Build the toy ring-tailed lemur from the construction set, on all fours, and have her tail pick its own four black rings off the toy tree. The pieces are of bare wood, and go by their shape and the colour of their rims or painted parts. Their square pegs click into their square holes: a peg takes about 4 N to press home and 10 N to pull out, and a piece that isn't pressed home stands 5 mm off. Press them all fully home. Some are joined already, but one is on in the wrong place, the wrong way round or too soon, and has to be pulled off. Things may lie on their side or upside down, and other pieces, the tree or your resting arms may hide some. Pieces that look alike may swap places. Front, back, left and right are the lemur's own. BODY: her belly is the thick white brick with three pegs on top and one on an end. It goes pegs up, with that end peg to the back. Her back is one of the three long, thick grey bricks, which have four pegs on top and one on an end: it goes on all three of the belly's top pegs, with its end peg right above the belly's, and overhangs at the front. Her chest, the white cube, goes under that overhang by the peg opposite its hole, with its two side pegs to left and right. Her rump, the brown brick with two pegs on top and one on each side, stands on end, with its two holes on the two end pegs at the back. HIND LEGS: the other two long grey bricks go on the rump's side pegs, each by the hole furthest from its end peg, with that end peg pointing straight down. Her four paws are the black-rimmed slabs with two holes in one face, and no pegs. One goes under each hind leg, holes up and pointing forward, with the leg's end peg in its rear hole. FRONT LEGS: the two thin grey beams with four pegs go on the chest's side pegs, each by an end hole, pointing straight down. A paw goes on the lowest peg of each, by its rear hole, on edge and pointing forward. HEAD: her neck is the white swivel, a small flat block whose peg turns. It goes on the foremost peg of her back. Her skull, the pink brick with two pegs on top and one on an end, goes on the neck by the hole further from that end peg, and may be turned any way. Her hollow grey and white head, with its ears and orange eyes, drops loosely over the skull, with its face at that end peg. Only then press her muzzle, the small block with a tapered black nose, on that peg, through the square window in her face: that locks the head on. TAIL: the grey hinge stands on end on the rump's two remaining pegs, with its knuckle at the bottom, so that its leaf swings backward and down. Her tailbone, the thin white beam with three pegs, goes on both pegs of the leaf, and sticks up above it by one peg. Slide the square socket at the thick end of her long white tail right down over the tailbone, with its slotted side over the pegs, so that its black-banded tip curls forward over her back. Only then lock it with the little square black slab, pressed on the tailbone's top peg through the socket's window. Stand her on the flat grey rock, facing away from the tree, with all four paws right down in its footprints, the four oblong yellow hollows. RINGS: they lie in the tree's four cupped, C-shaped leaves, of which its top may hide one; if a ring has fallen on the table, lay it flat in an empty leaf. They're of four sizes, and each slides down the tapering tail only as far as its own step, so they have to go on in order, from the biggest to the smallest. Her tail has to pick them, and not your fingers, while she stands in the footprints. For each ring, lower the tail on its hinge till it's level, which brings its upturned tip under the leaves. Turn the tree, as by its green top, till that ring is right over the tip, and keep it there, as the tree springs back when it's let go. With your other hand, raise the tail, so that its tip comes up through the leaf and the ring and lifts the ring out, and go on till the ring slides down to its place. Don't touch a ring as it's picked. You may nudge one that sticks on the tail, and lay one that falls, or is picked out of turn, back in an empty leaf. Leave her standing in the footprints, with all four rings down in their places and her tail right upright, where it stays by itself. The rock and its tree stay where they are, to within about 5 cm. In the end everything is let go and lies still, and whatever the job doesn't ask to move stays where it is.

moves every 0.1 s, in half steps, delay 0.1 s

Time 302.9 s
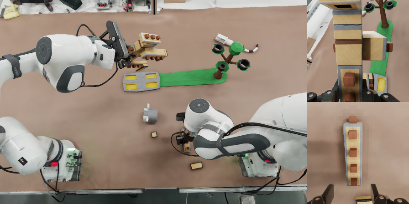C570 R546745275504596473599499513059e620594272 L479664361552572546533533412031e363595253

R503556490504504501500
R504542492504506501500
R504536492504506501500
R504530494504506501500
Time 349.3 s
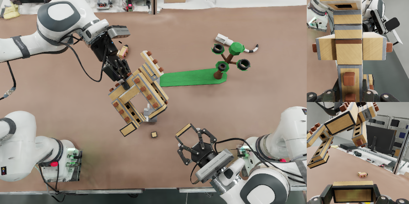C570 R527670282444513582578475558063e659596262 L479649314552542426474424440031e360595280

R422462533545512484490 L498496494480500516490
R423476541531510485490 L498496494485500512490
R432490540516506486490 L495494493487500511490
R443496536506504487490 L495494493486500509490
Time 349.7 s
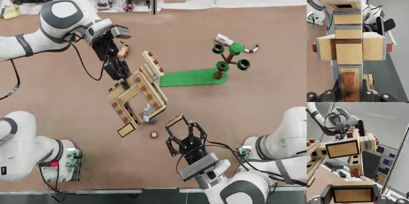C570 R517660289449492586581460544063e644593260 L479649313550540423477420444031e363595281

R459506521502502489490 L496494495486498509490
R471512508498500490490 L496496495486498509490
R478520497498500488490 L496496495488498509490
R480522492498498488490 L496498495488500509490
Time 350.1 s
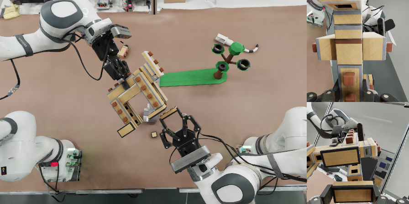C570 R514657294451490587581459541063e640593260 L479649313550539423478420444031e363595281

R479524490496498489490 L496498495488500509490
R480524492496498489490 L496498495488500509490
R480524492496500489490 L496498495488500509490
R480524492496500489490 L496496495488500509490
R482524492496500489490 L497498497490500508490
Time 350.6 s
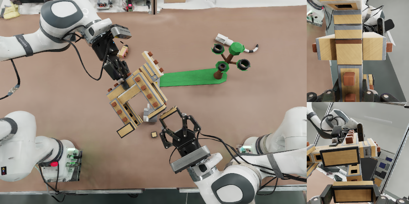C570 R513657294451490586581459541063e640593260 L479648313550539422478419446031e363595281

R482526492496500489490 L499498498494498506490
R482526492496500489490 L499498498496498506490
R482526492496500489490
R482526492496500489490
